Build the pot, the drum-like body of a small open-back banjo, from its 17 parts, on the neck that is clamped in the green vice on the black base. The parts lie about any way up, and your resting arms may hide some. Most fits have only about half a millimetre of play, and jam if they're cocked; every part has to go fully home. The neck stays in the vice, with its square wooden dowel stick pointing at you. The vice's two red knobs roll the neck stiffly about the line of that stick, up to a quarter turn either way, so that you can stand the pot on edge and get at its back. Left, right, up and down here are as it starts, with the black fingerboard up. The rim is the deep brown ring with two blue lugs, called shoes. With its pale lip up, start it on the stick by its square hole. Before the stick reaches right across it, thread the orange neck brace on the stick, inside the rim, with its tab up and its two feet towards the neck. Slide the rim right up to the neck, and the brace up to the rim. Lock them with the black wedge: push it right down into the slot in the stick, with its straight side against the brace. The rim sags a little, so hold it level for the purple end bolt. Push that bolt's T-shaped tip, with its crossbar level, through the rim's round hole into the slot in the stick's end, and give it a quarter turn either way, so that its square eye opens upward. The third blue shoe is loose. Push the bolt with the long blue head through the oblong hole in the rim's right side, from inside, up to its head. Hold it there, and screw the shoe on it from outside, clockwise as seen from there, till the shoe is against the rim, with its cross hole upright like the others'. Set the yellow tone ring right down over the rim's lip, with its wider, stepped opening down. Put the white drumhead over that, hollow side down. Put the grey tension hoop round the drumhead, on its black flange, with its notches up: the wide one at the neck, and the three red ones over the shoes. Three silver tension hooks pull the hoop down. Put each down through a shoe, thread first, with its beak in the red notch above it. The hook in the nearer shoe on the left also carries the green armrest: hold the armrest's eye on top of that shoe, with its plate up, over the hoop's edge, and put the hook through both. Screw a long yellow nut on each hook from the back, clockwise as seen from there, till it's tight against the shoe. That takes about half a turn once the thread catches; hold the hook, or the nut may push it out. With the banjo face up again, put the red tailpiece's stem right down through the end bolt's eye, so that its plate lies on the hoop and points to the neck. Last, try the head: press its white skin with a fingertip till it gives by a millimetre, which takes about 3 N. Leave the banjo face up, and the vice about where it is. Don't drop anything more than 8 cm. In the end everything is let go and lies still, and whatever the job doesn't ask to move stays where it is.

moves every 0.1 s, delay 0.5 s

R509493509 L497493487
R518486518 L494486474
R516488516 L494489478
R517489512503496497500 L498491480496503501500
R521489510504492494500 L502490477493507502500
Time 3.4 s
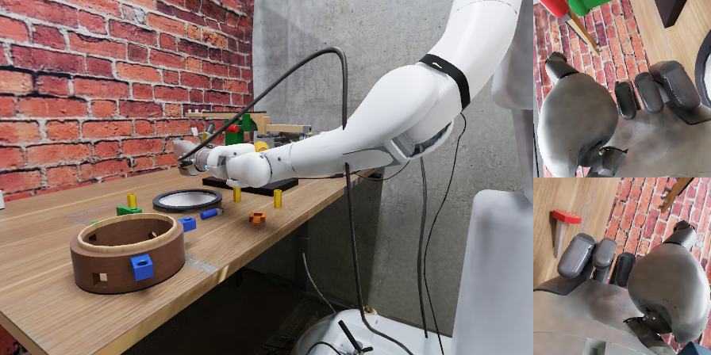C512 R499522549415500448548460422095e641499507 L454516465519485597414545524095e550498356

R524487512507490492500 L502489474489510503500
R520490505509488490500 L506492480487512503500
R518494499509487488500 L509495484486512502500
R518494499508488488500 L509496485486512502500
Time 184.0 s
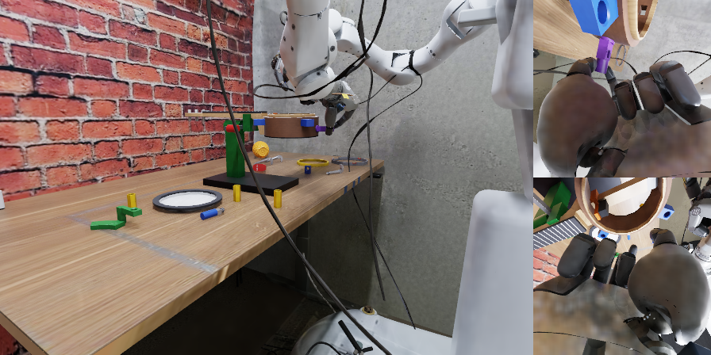C512 R519482469512596474599491513032e622461537 L544511460475566571558452566015e518428338

L496496503
L496496502
L496497502
L496497503
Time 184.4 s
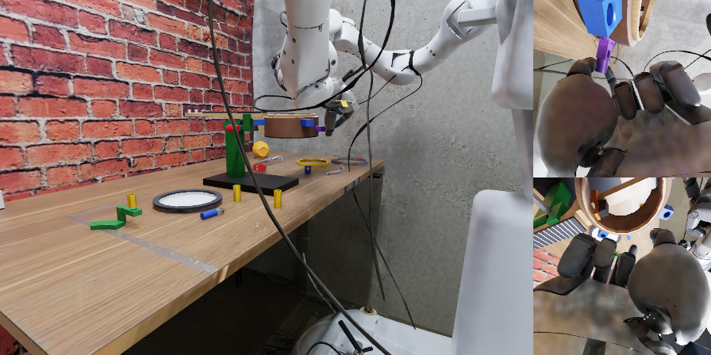C512 R519482469512596474599491513032e622461537 L544511460477563574556446563015e518430338

L496496503
L496496503500499500521
L496497502500499500521
L496497502501499501515
hold
L502502499
L503502498
L503502498
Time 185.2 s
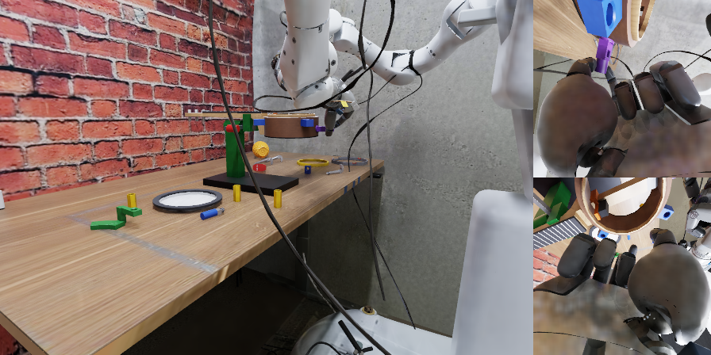C512 R519482469512596474599491513032e622461537 L543511461477562575556446563022e518430338

L504502498
L504502498
L504502498
L504502498
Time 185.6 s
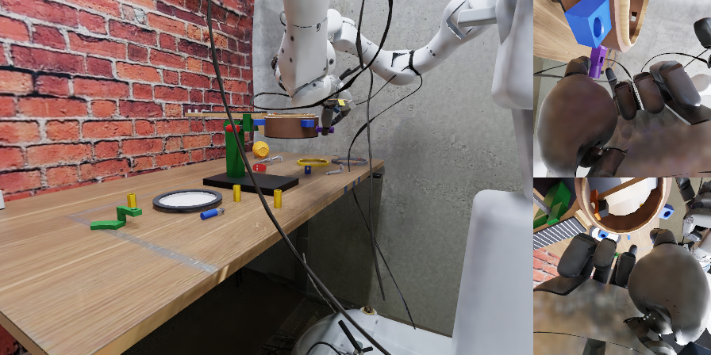C512 R519482469512596474599491513032e622461537 L542510462475561575556446562030e518430338

L503502498
L502501499
hold
hold
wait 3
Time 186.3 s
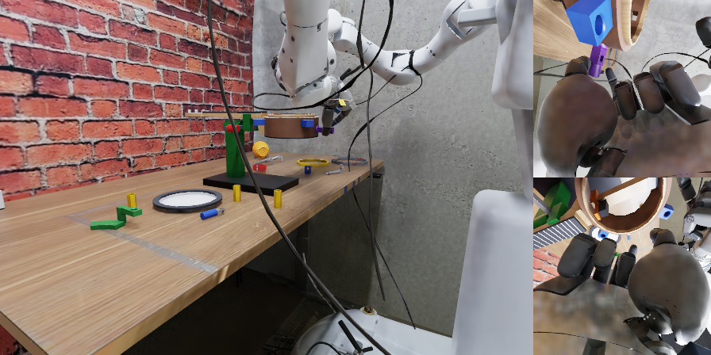C512 R519482469512596474599491513032e623460537 L542510461475561575556446563030e518430338

hold
R501504514506503502509
R502508528512506503509
R502507525510505502505
R503507524510505501500
R503510530512506501500
R504509525510505501500
R504510525510506501500
R505513529512507501500
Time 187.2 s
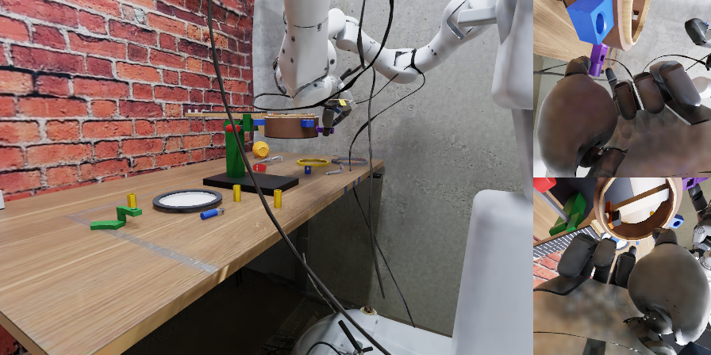C512 R519484475509598483599493508039e625459538 L542510461476562575556446563030e518430338

R506513526510506500500
R507516523509506499500
R507521526509508499500
R509524526509508498500
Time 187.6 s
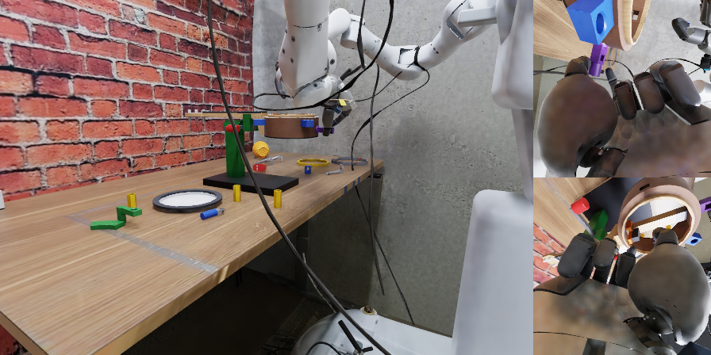C512 R519487486506600497600494499039e630456540 L542510461476562575556446563030e518430338

R510527523508507498500
R511529521508506498500
R512531520508506497500
R508521512504504498500
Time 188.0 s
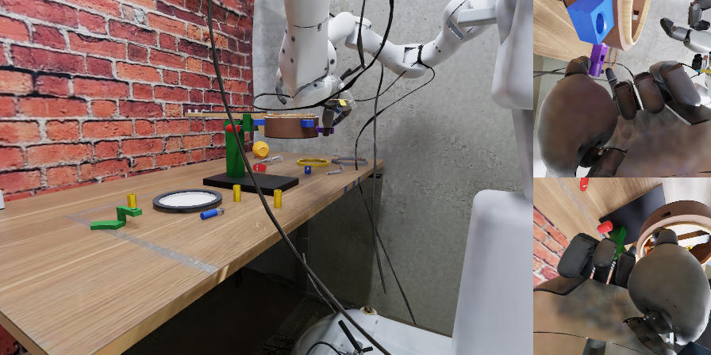C512 R520491498505599512599497488039e634455541 L542510461476562575556446563030e518430338

R509522510504503498500
R509526516506505498500
R512533518507506497500
R510523510504503497500
